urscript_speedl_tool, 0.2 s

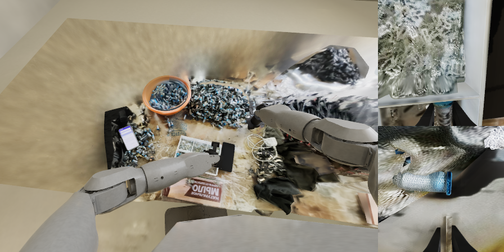R 410 919 481, -3 100 3, 97 2 26, 10. L 149 897 243, 23 96 17, 95 -19 -24, 16. Base. Head -6 62. Camera 931, 0 88 47, 100 0 0

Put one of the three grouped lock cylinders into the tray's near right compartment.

speedl(in_tool([0.000, -0.002, 0.001, 0.00, 0.00, 0.00]), a=5) # right
rq_move(229) # right
speedl(in_tool([-0.005, -0.003, 0.030, 0.01, -0.01, 0.01]), a=5) # left
rq_move(223) # left
set_base([0.000, 0.000, 0.00])
set_head([0.00, 0.00])
